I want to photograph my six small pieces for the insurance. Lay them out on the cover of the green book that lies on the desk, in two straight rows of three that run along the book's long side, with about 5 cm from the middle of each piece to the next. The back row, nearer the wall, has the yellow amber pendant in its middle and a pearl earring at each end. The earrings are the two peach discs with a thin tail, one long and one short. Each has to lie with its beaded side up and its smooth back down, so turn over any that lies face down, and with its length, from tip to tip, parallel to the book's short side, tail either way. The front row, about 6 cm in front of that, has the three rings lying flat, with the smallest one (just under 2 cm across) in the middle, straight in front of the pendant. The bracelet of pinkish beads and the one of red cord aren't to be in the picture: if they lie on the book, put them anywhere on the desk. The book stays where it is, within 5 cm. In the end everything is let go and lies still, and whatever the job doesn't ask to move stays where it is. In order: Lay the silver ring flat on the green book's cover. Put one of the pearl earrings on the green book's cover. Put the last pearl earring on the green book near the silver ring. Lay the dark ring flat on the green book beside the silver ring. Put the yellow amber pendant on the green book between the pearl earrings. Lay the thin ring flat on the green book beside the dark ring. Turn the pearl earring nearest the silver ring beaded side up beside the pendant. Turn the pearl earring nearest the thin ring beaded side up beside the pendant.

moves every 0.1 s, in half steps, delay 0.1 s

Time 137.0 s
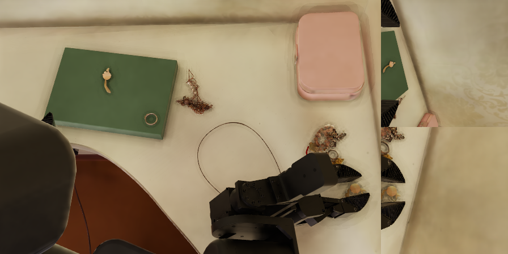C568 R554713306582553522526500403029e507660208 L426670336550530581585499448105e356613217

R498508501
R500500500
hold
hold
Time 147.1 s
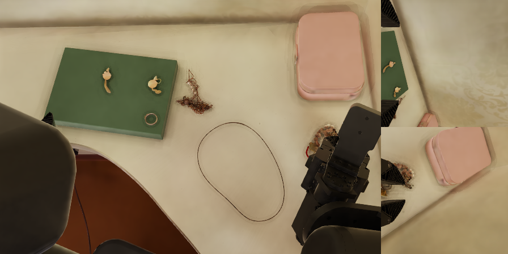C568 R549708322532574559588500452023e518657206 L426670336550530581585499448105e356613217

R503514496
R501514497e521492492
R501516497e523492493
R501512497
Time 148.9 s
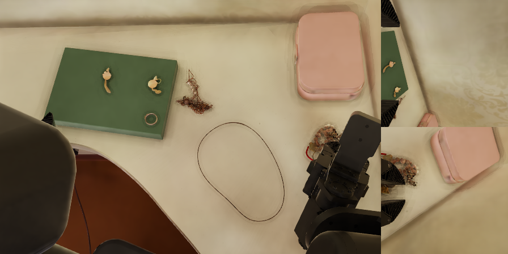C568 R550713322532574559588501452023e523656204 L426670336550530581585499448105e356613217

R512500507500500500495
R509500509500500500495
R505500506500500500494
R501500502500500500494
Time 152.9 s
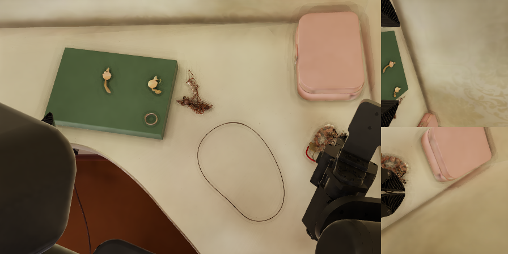C568 R552709324532574559588500452002e525656207 L426670336550530581585499448105e356613217

R497498504
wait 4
R500482500
R500466500
R477460507500494500500
R451464512500486500500
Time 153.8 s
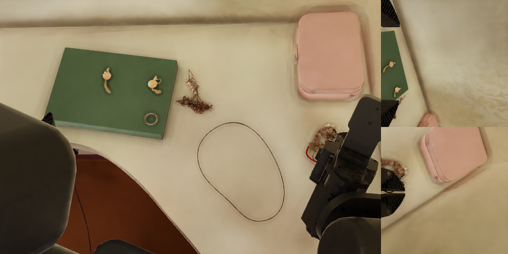C568 R551705325531574559588500453002e525656208 L426670336550530581585499448105e356613217

R459476511502488499500
R454486511502488499500
R439492511500484500500
R429492514498480501500
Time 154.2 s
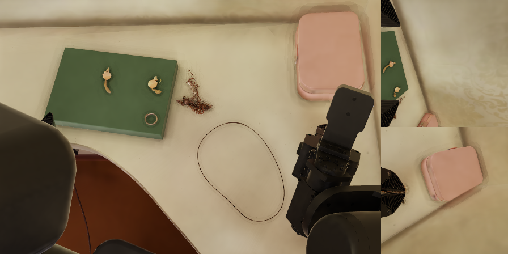C568 R541701327526574562592501461002e525657209 L426670336550530581585499448105e356613217

R430492516499480498500
R428494517500480500500
R427496515500480500500
R430494516500480500500
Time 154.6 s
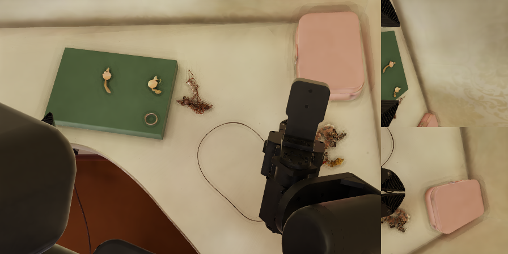C568 R527700330517574565597501474002e525657212 L426670336550530581585499448105e356613217

R427496515500480500500
R429496514500480500500
R427498515500480500500
R428498517502480499500
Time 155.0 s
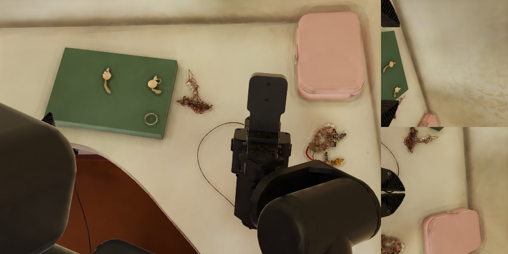C568 R512699333508574566599501488002e526658216 L426670336550530581585499448105e356613217

R427500515500480500500e510502531
R426502513500480500500
R430502516499480498500
R429502514499480498500
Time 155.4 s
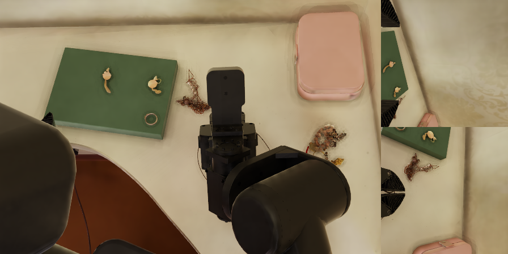C568 R497699336498574567600500502002e527659222 L426670336550530581585499448105e356613217

R430500516500480500500
R429504514500480500500
R430504516500480500500e508498545
R427504515500480500500e507496548
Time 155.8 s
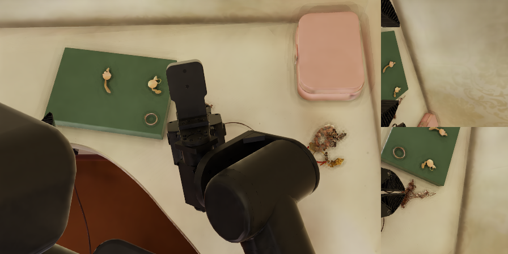C568 R482699339489574566599501516002e526660230 L426670336550530581585499448105e356613217

R432506515499480498500
R429506514499480498500
R430508516500482500500
R429510514500482500500
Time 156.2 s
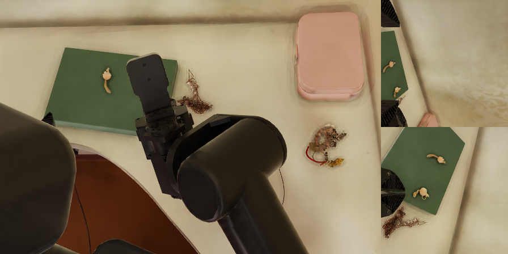C568 R468700342480574564596501530002e526659239 L426670336550530581585499448105e356613217

R435512513500482500500e504490549
R445518511500484500500e508488545
R457528512501486497500
R476526505499492498500
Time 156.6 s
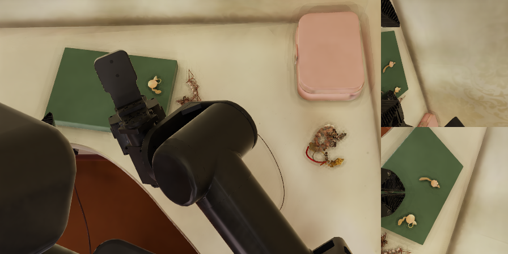C568 R455703345472574561591501541002e525658247 L426670336550530581585499448105e356613217

R493520499
R503510501499500498514
R502506499499500498507
hold
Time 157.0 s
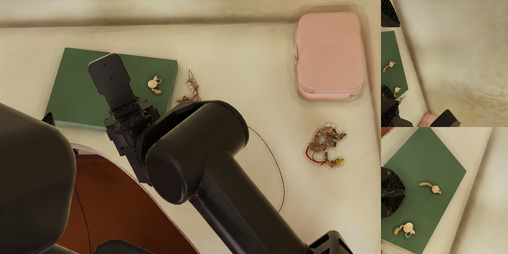C568 R453706345471574560590501543007e525658249 L426670336550530581585499448105e356613217

hold
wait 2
R502492499
R500480500
R498462501501500502512
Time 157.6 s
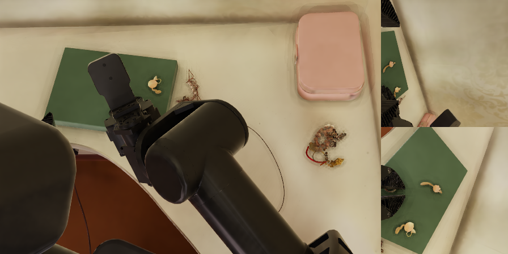C568 R453705345472575560590500543009e525657250 L426670336550530581585499448105e356613217

R498452501501500502512e506494517
R499442503501500502510e506492522
R505438506
R503458505
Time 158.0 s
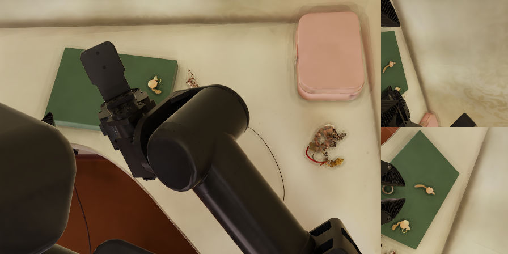C568 R453696345471575560590501543019e525657252 L426670336550530581585499448105e356613217

R500484504
hold
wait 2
R511496508501508502500e496504491
R550492530504532509500e488514466
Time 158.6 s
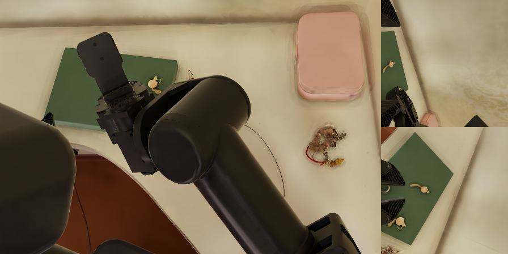C568 R454692346472574561591500541020e523658250 L426670336550530581585499448105e356613217

R607494544506560517500e481522432
R678512535504584518500e473526402
R745536498501602515500e467522380
R788560440495612507500e464512369
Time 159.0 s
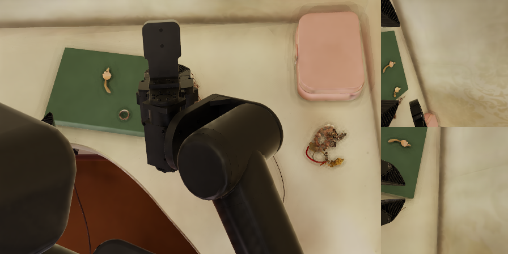C568 R482692354497569572599509495020e519660239 L426670336550530581585499448105e356613217

R796574377489608496500e465500371
R766568338487596491500e470490381
R706550337486574489500e477486405
R623528386489544492500e485488441
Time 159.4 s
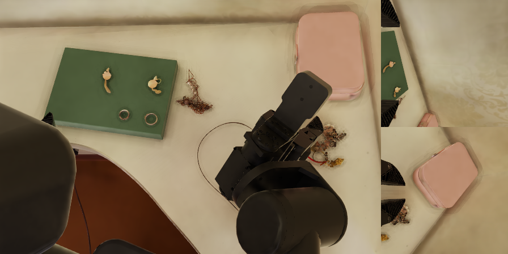C568 R543705326551572548566502425020e513661215 L426670336550530581585499448105e356613217

R547510449496518497500e492494475
R510500489
hold
hold
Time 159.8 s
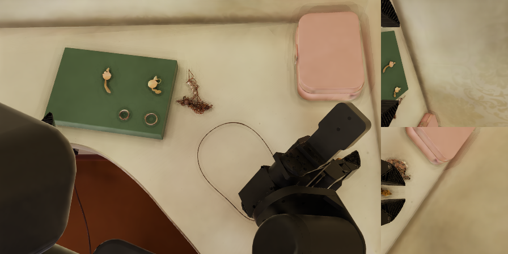C568 R549706320555572542561500420020e512660209 L426670336550530581585499448105e356613217

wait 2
R500506500
R500512500
R499514498e531494494
R499514498e538494495
R503514501
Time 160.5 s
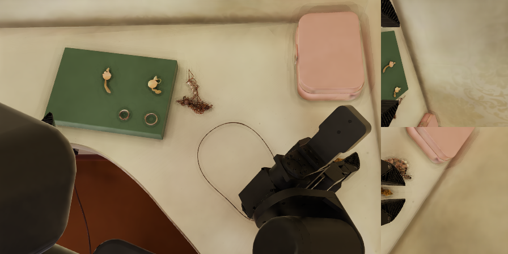C568 R549708320555572542560501420020e514659209 L426670336550530581585499448105e356613217

R498510501
R500510500
R500514500e522496500
R500512500e526494499
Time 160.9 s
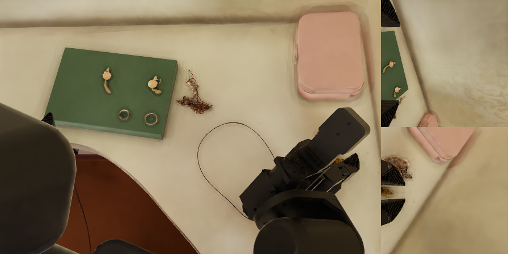C568 R549710320555572542560501420020e516659209 L426670336550530581585499448105e356613217

R500510500
R499510503
R500512500
R500510500
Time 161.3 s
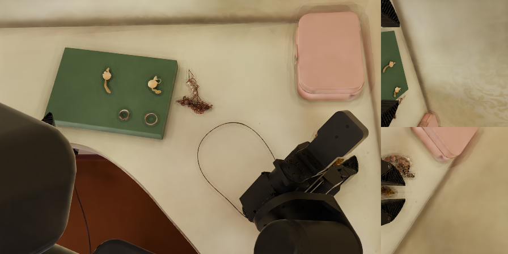C568 R549712320555572542560501420020e519658208 L426670336550530581585499448105e356613217

R500506500e516496501
R498506501e519496502
R501502502499498498486
R498502501500498500486
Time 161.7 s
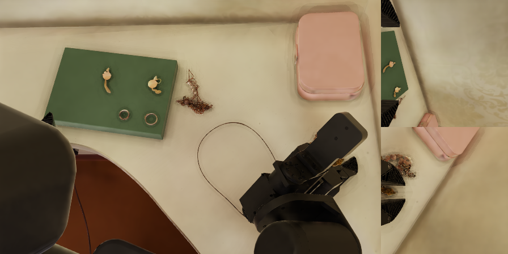C568 R549713320555572542560500420019e521658208 L426670336550530581585499448105e356613217

R500500500500500500490
hold
hold
hold
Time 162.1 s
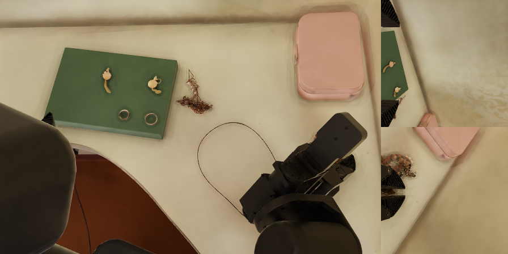C568 R549713320555572542560500420010e521658208 L426670336550530581585499448105e356613217

R501496502
R504490503
R505490502
R506486504
R504486500
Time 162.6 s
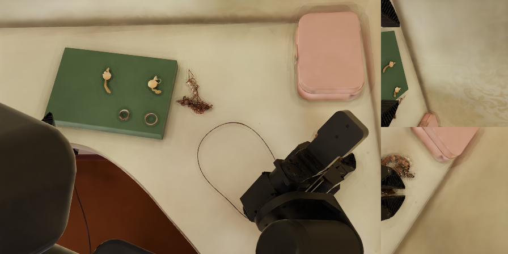C568 R549712320555572542560500420010e522658209 L426670336550530581585499448105e356613217

R504482503
R504484500
R503488501
R504494500
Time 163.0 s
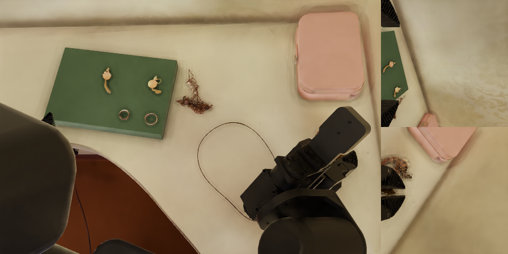C568 R549709320555572542560501420010e522657209 L426670336550530581585499448105e356613217

hold
hold
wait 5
R500484500
R500468500
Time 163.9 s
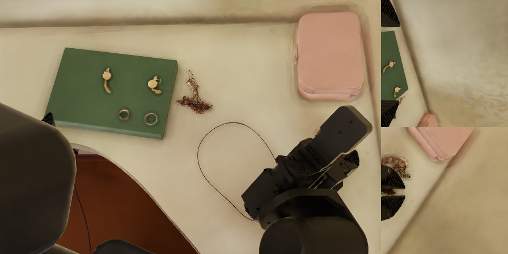C568 R550708320555572542560500420010e522657209 L426670336550530581585499448105e356613217

R476462514500490500500
R451466523500478500500
R462480518502484499500
R460488519502484499500
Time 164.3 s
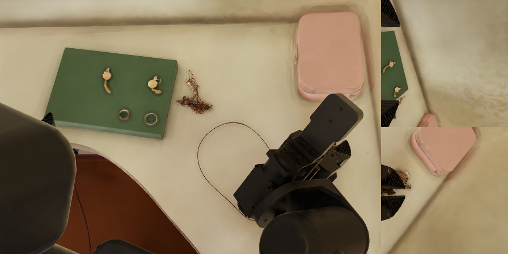C568 R544701323551572547568500426010e524657210 L426670336550530581585499448105e356613217

R441492524500476500500e495504509
R438492527500476500500e494506512
R440492527501476502500
R434492529501474502500
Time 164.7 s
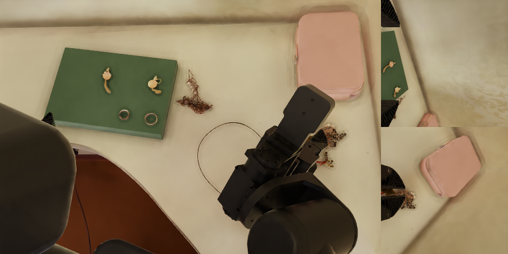C568 R533700327544572554578500437010e524658212 L426670336550530581585499448105e356613217

R441494524500476500500
R437496526500474500500
R433496527500472500500
R440498527500476500500
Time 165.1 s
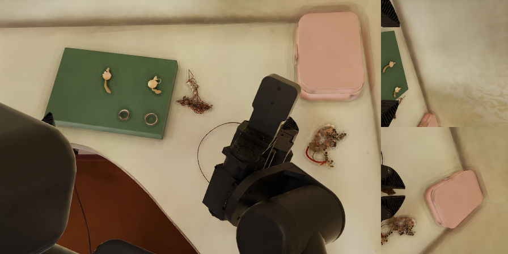C568 R521699332533572561588500452010e526658216 L426670336550530581585499448105e356613217

R441500526500476500500
R435500527500474500500
R441498524500476500500
R439500525500476500500
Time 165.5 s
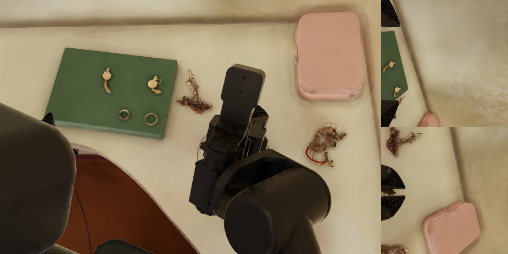C568 R508699338521572566595500469010e528658222 L426670336550530581585499448105e356613217

R433500527500474500500
R440500527500476500500
R442500528502476499500
R438502527502474499500
